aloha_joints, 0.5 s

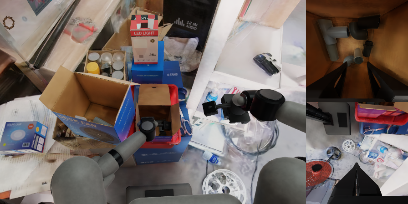R joints -49 87 -61 -143 -5 45 -63, 319 -238 375, 1 0 -100, 100 0 1, 0. L joints -7 19 -48 -92 -63 44 -72, 384 55 80, 0 0 -100, -100 2 0, 52. Camera 44 49 1023, 48 -3 -87, -5 -100 0
[-0.114, 0.339, -0.843, -1.603, -1.092, 0.774, -1.252, 0.58, -0.854, 1.525, -1.073, -2.499, -0.094, 0.777, -1.106, 0.00]

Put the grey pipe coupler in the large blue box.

[-0.100, 0.315, -0.825, -1.555, -1.092, 0.742, -1.216, 0.59, -0.854, 1.525, -1.073, -2.499, -0.094, 0.777, -1.106, 0.00]
